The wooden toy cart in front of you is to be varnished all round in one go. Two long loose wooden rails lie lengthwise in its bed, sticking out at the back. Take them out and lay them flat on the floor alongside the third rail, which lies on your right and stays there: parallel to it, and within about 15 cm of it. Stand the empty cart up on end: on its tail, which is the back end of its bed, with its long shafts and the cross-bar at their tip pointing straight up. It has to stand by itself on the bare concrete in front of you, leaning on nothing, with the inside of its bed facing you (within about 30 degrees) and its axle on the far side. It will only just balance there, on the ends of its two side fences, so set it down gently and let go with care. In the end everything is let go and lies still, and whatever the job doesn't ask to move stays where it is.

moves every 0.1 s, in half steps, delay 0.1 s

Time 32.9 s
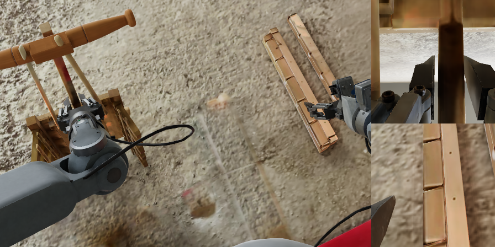C566 R590774388479576561594498534085e618676263 L440726369464553577409498459028e398649264

L506512485501502502511
L506496487500500500507
L506494479
L515494465
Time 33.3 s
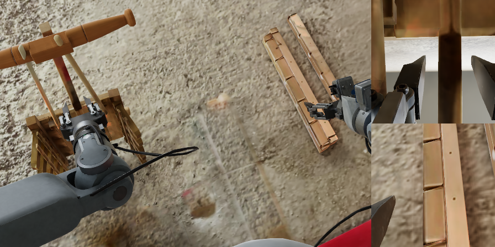C566 R590774388479576561594498534085e618676263 L441727366464552578409498459038e398651263

L517496455
L525496445
L523494442
L524496449
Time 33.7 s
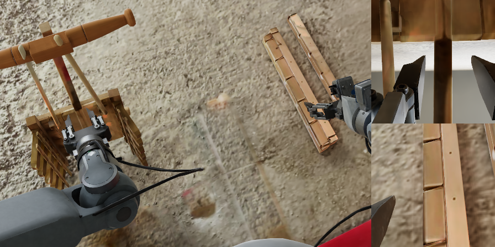C566 R590774388479576561594498534085e618676263 L444725356464552578409498459038e397651261

L515498471
L511498478
L507496477
L512500474
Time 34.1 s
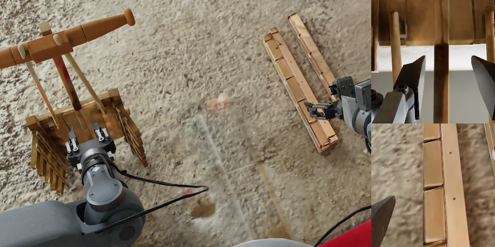C566 R590774388479576561594498534085e618676263 L446724351464552578409498459038e396652260

L509500478
L506500481
L505498485
L506498485e500514487
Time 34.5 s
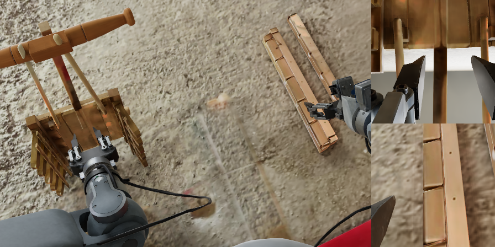C566 R590774388479576561594498534085e618676263 L448724346464552578409498459038e396653258

L506498485e500516485
L506500487
L502498494
hold
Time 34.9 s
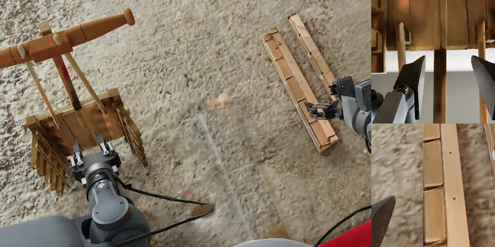C566 R590774388479576561594498534085e618676263 L449724344464552578409498459038e396654257

hold
hold
hold
hold
